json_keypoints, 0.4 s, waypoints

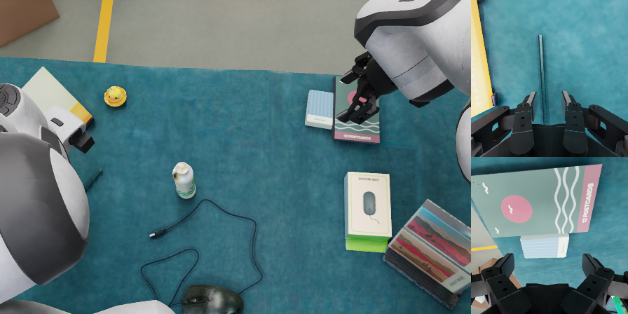R 558 -117 77, 5 48 -88, -99 11 0, 85. L 316 407 80, 0 -1 -100, -51 -86 1, 32. Camera -27 67 1017, 42 3 -91, 6 -100 0
{"right": {"points": [551.6, -174.3, 182.4, 609.9, -122.6, 77.1, 505.6, -110.6, 77.6]}, "left": {"points": [316.6, 408.2, 200.4, 303.1, 385.2, 80.6, 329.8, 429.8, 80.2]}}

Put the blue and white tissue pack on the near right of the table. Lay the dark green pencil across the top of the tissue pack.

{"right": {"points": [559.9, -171.3, 176.5, 618.2, -117.8, 72.1, 513.9, -105.8, 72.9]}, "left": {"points": [316.6, 417.2, 192.7, 303.8, 393.6, 72.8, 329.2, 439.4, 72.6]}}
